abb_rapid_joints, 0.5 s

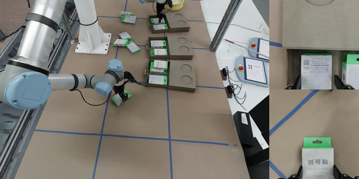R joints 31 -110 107 -45 109 22, 278 -544 18, 1 1 -100, 71 -70 0, 72. L joints -46 -116 -82 -109 -121 -66, 547 346 30, 1 0 -100, 19 -98 0, 78. Camera 410 -1151 985, -3 57 -82, 100 6 0
T_ROB_R: MoveAbsJ [31.0,-110.2,106.7,-45.1,109.1,22.5], vmax, fine, tool0;
T_ROB_R: g_MoveTo 71.7;
T_ROB_L: MoveAbsJ [-46.1,-116.0,-82.2,-108.8,-120.5,-65.8], vmax, fine, tool0;
T_ROB_L: g_MoveTo 78.4;

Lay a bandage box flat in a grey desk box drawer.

T_ROB_R: MoveAbsJ [37.4,-107.6,115.1,-58.2,113.2,23.4], vmax, fine, tool0;
T_ROB_R: g_MoveTo 71.8;
T_ROB_L: MoveAbsJ [-47.8,-104.2,-100.6,-106.4,-125.9,-61.7], vmax, fine, tool0;
T_ROB_L: g_MoveTo 87.2;
